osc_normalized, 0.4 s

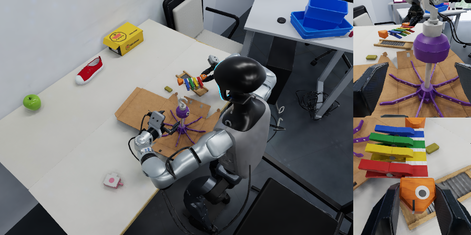R 300 -247 99, 52 71 -48, 80 -60 -2, 34. L 244 73 153, 3 -99 -14, -100 -2 -1, 79. Camera -145 516 958, 37 -46 -81, -78 -63 0

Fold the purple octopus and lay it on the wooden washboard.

[0.000, 0.001, 0.002, -0.001, -0.002, 0.003, 0.51, -0.066, -0.005, -0.030, -0.031, 0.021, 0.043, -1.00]
